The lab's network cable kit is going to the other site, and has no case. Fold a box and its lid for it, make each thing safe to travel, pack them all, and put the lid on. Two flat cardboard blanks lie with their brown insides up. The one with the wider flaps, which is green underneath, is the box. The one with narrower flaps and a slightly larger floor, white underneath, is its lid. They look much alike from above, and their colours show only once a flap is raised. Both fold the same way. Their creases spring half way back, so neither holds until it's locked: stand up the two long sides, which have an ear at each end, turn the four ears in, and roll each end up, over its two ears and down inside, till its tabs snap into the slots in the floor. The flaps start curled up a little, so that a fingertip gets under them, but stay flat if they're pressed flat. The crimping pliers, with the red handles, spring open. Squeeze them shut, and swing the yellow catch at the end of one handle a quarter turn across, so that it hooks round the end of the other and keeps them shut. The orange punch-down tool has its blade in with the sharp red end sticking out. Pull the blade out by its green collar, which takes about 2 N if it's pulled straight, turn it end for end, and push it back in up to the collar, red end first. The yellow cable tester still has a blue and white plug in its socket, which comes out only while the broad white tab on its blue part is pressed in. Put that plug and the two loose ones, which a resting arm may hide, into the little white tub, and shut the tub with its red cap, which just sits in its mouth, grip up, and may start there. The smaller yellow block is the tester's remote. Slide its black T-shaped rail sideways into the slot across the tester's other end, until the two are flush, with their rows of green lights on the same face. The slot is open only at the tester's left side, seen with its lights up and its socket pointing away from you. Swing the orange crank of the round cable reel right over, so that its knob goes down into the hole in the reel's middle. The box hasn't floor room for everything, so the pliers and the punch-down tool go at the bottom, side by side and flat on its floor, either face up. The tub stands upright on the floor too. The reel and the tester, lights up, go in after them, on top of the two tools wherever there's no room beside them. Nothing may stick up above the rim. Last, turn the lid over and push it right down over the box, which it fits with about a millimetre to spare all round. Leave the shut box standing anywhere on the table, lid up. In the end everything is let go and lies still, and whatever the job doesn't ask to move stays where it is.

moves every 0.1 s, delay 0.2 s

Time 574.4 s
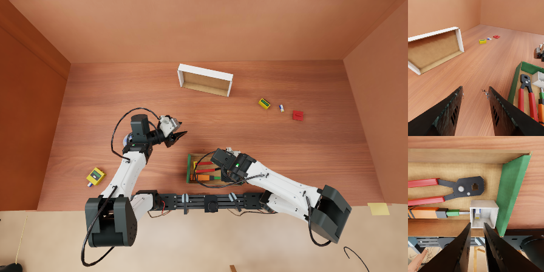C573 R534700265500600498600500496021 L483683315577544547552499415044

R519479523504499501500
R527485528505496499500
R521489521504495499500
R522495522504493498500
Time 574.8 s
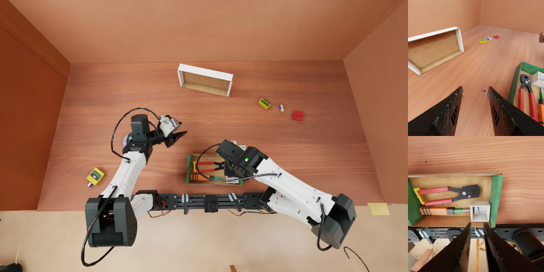C573 R537692272497600501600503492021 L483683315577544547552499415044

R525500526503493497500
R529502531502494496500
R522503525502493496500
R522502525502493497500
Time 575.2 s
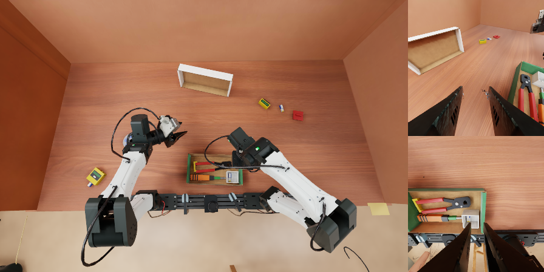C573 R545692280499600503600502494021 L483683315577544547552499415044

R525500528503493498500
R530499533503494498500
R522499523503493498500
R522500523502492498506
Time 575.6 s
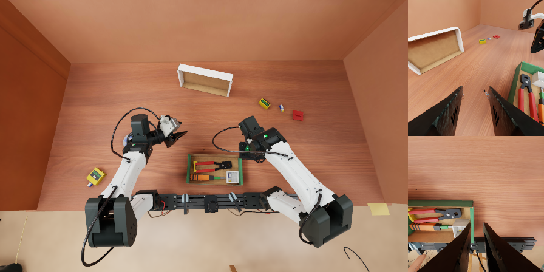C573 R553692289499600505600501496021 L483683315577544547552499415044

R524500526502493499506
R528500533503494499500
R519500522502494500500
R518500522501493500500
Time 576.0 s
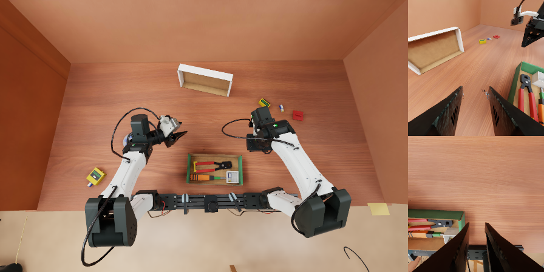C573 R561693299500600507600500499026 L483683315577544547552499415044

R520500525502494501500
R525500532502495501500
R517500521501495501500
R516500521501494502500
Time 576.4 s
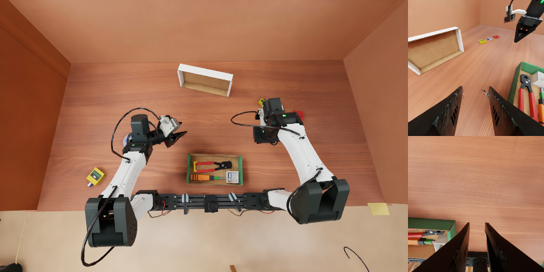C573 R569693307501600509600499502026 L483683315577544547552499415044

R518500525502494502500
R524501531503495502500
R516501522502495501500
R516501522501495501506
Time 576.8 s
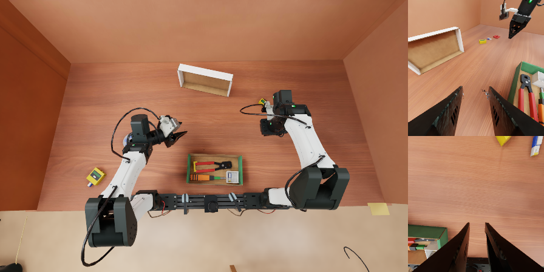C573 R575693315500599511600499505026 L483683315577544547552499415044

R518500526502495502506
R525501531502496502500
R517501521501496502500
R516501522501496502500
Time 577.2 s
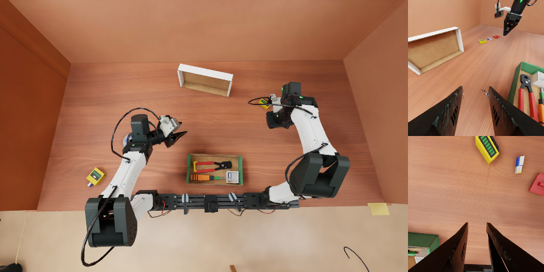C573 R583693324500599513600498508032 L483683315577544547552499415044

R518501525501496502500
R524502529501496502500
R525505528500496502500
R524505528501495503500
